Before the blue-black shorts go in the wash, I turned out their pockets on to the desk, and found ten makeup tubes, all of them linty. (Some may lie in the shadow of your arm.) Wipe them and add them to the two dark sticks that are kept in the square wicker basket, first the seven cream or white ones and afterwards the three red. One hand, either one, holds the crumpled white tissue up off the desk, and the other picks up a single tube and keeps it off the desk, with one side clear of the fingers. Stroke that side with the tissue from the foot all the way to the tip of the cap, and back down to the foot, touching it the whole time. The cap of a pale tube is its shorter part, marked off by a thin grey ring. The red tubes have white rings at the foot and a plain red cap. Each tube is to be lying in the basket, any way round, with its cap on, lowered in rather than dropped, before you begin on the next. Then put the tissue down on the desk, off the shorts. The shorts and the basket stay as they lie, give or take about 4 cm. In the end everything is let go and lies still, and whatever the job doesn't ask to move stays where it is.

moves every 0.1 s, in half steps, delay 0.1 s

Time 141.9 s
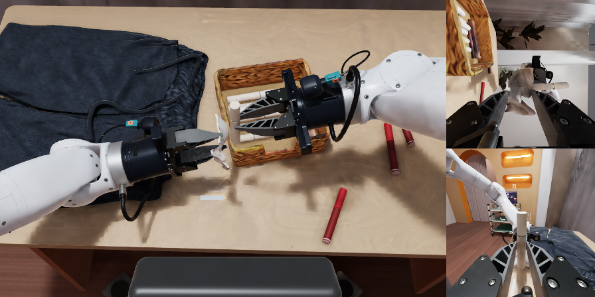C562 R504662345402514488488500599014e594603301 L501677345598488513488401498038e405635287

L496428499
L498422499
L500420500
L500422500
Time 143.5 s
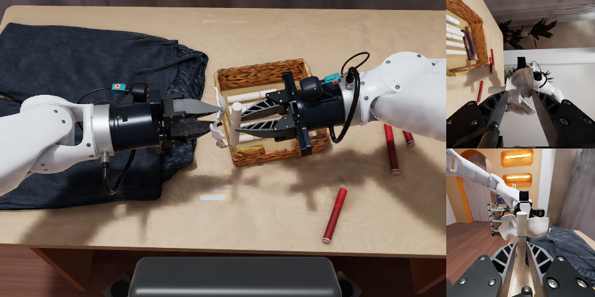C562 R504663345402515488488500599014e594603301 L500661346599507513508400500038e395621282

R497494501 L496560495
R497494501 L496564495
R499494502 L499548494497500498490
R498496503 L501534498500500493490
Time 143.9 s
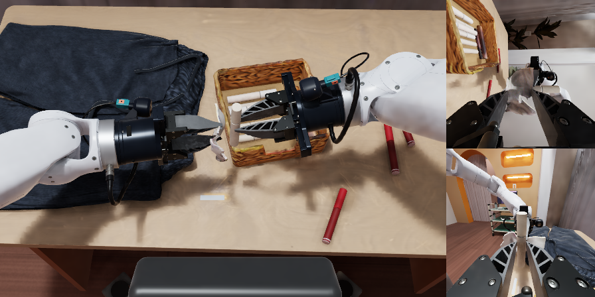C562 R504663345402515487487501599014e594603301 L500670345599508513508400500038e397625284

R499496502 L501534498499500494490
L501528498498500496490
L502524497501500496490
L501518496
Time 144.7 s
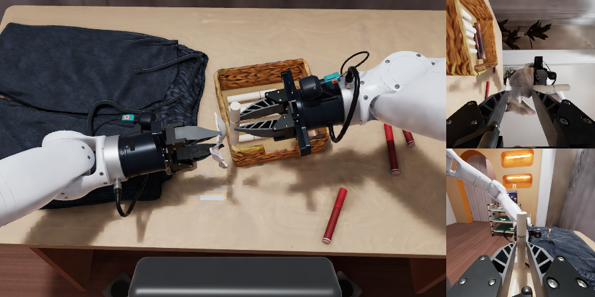C562 R504663345402514488488500599014e594603301 L500677345599495513495400499038e403632286

L504512498502500487490
L501510498500500493490
L501508498
L501504498
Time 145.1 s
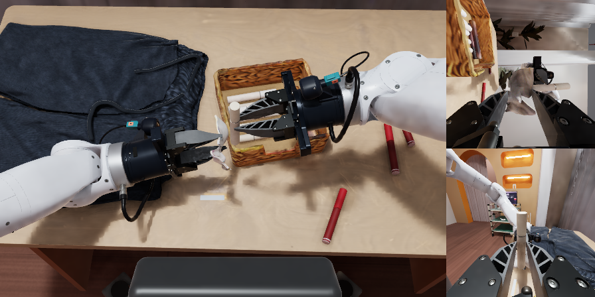C562 R504663345402514488488500599014e594602301 L501678345598487513487401498038e406636287

L501504498
L500500500
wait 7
R520502513502498489490 L474496495501500503490
R540504523503498478490 L449490493498500506490
R539506535506502473490 L442468498499498509490
R530508534506502473490 L452448497500500507490
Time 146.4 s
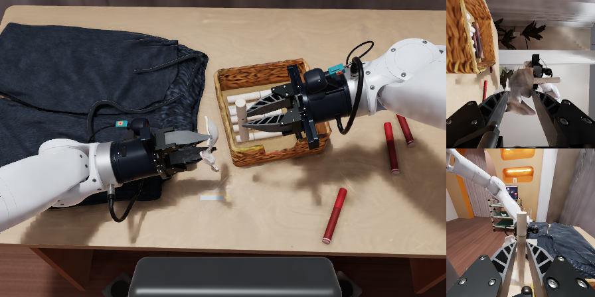C562 R508663347404523487487500599014e593600301 L495676344599490513490400499038e402633285

R524508533505500474490 L459440497501500506490
R520510539506500473490 L466436501500498507490
R518516545506500468490 L471430500499498509490
R513512535504500476490 L480446501501500506490
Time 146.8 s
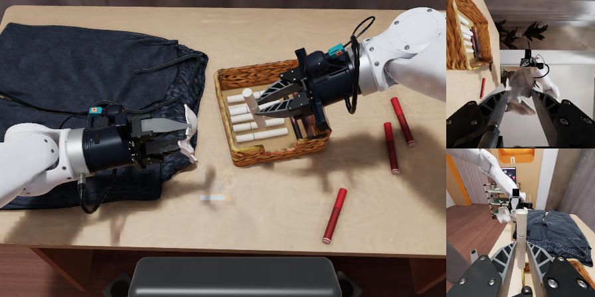C562 R512665353409539488487500599014e592594302 L489667343599495513495400500038e395625280

R509512537505498474490 L483452501503500507490
R513522546506498466490 L481450500501500510490
R509526549508498462490 L479446503501500510490
R508534543506498461490 L483456503501498510490
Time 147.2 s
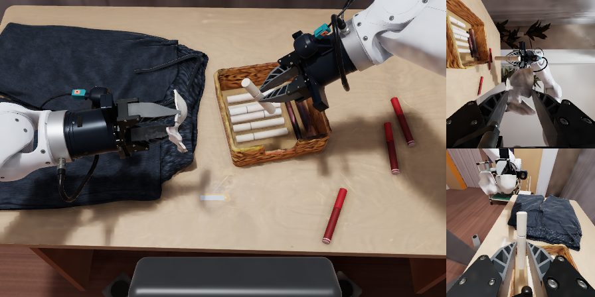C562 R515669362421560489486499599014e584590306 L485655342599503512503400501038e390617275

R508542536506500461490 L487464501502498508490
R505546532508500462490e455500518 L488468500500500507490
R506550523505498463490e456504516 L492480502
R502552518504498464490 L495490504
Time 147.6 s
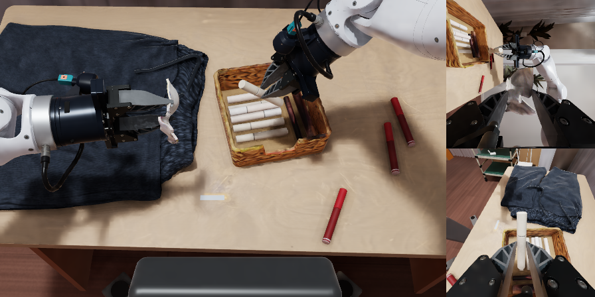C562 R517678369441580492485499599014e574588310 L483649342599509512509400502038e387612272

R503558514505498463490 L496498502
R502556511506498461490 L496498502
R503556507506498461490 L498498503
R502556504505498463490
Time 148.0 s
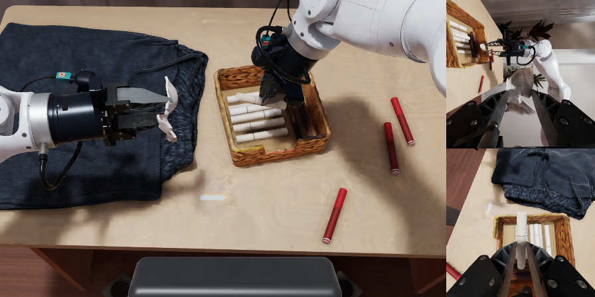C562 R517689372464593495484499599014e563589313 L483648342599509512509400502038e387612271

R503556502505498463490
R503554502505498463490
R500546500505498463490
R500540500507498464490 Le501488506
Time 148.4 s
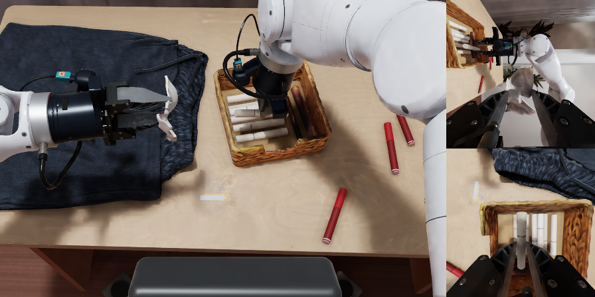C562 R518700373490599498484500599014e551593315 L483648342599509512509400501038e387612271

R499524502504498479490 Le501488506
R499520502503498481490
R508520505504500476490
R498520499502498482490
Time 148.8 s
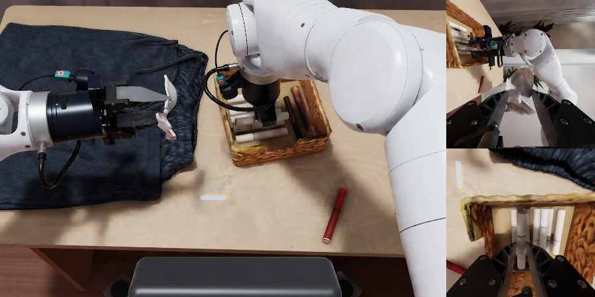C562 R519705373508600501483500599014e542596315 L482648343599509512509400501038e387611272

R500516500503498492490
R503514502
R505514503
R505516503
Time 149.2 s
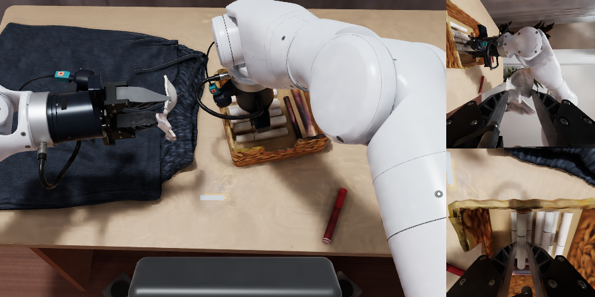C562 R518708372513599502482500598014e539599315 L482648343599509512509400501038e387610272

R503516502
R503510502
R503504502e509510501
R504500505e509508501
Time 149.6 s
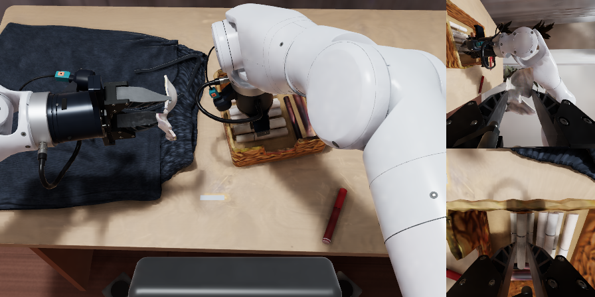C562 R518710372513599503482500598014e538602315 L482648343599509512509400501038e387610272

R504502501
R508502503
R507500504
R503500502
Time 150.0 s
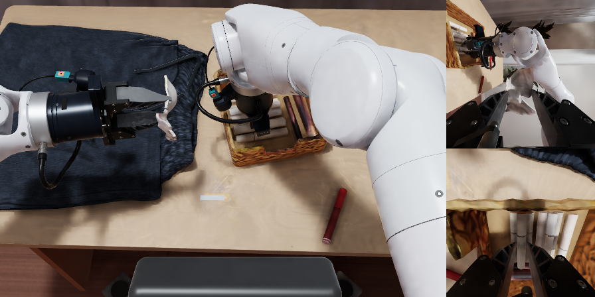C562 R518710373513599503482500598014e539603315 L482648343599509512509400501038e387610272

hold
hold
hold
hold
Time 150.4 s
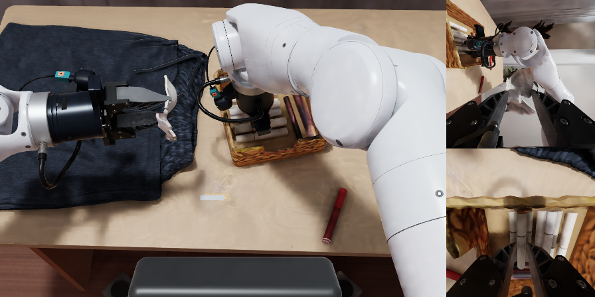C562 R518710373513599503482500598014e539603315 L482648343599509512509400501038e387610272

hold
R500500500500500500514
R500500500500500500508
hold
hold
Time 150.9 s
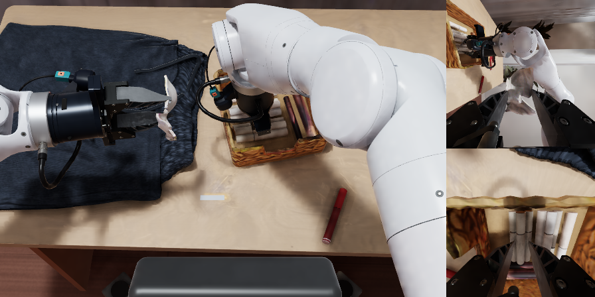C562 R518710373513599503482499598022e539603315 L482648343599509512509400501038e387610272

hold
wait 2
R498476499
R494452498
R503428488499490502506
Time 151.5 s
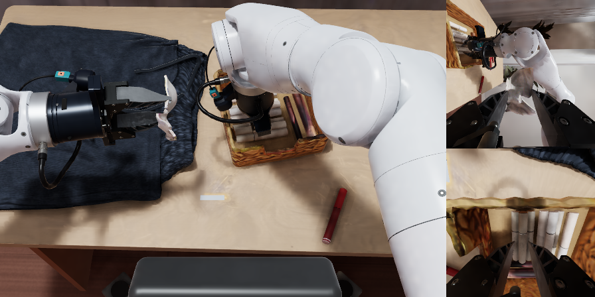C562 R518708372514599502482500598022e540599315 L482648343599509512509400501038e387610272

R515420469498478503506
R532442459499474504500
R541468452499474504500
R539484451498480503500
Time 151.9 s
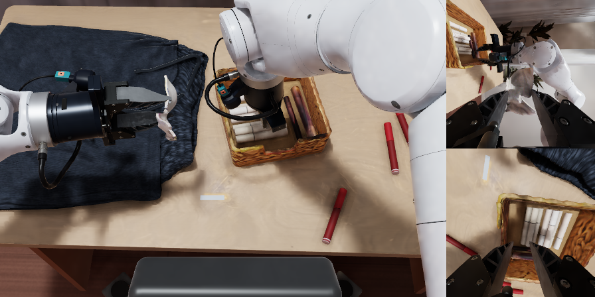C562 R522697365511599503467501594027e547584313 L482648343599509512509400501038e387610272

R539490451498480503500
R544496447498476503500
R542498451497478501500
R542500451497478501500
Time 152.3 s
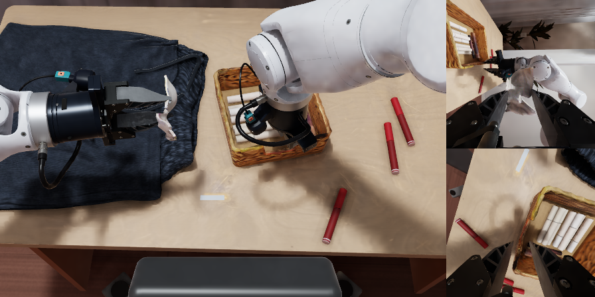C562 R530696354509600503451501587027e555575310 L482648343599509512509400501038e387610272

R542500446498476503500e550476482
R540500450498480503500e549480484
R537502450497480505500
R541504445497474505500
